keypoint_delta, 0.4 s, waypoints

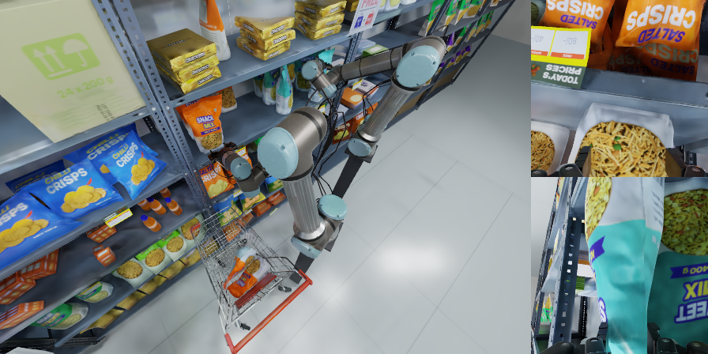R 329 612 1264, 40 31 86, -91 1 42, 37. L -240 776 746, -49 42 77, -80 13 -58, 71. Camera 844, 0 81 59, 100 0 0

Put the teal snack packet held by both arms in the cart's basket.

R571482440464502516531502484 L537381546559578474514529487
